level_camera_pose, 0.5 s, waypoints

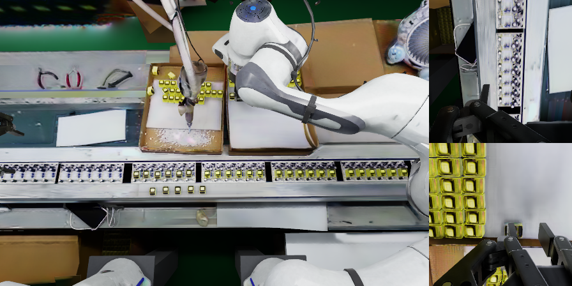R 74 709 390, 0 100 2, 2 2 -100, 31. L -486 561 147, 0 100 0, 0 0 100, 88. Camera 762, 0 96 29, 100 1 0
R518677347500600502502502400031 L378640287500600500500500600088

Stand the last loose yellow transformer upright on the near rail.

R516678349500600500503500400031 L378640287500600499499501600088
